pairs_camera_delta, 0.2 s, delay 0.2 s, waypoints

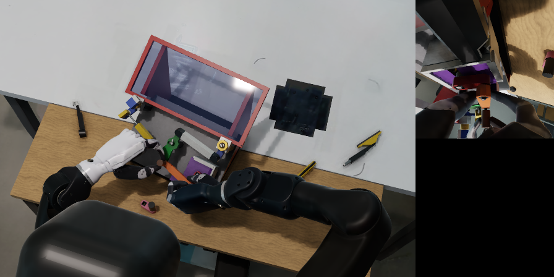R -49 96 1277, -34 -43 84, -67 73 11, 14, tips 1 93 167, 1 131 180, -12 97 120, -32 101 120, -51 103 119. L -99 53 1263, 76 34 55, 44 -89 -6, 12, tips -13 113 154, -13 153 160, 5 116 106, 20 117 104, 41 119 105. Camera 1315, 0 -41 -91

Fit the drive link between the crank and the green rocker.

R: position x=+0 y=+0 z=+0 rotation rx=+0.0 ry=-0.1 rz=-0.2 grip=+15 thumb thumb_x=+0 thumb_y=-2 thumb_z=+1 index index_x=+0 index_y=+5 index_z=+2 | L: position x=-1 y=+0 z=+7 rotation rx=-0.9 ry=-1.1 rz=+0.0 grip=-12 thumb thumb_x=+0 thumb_y=+0 thumb_z=+0 index index_x=+0 index_y=+0 index_z=+0 middle middle_x=+0 middle_y=+0 middle_z=+0
